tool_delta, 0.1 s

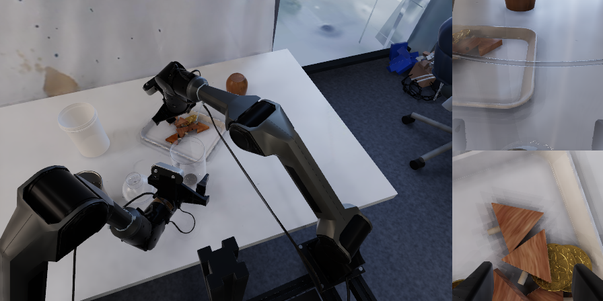R -144 656 620, -7 93 35, 75 -18 64, 49. L -94 665 411, 36 34 87, 92 0 -39, 82. Camera 718, 0 81 59, 100 0 0

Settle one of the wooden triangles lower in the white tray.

R503496516501500498499 L500500500500500500490
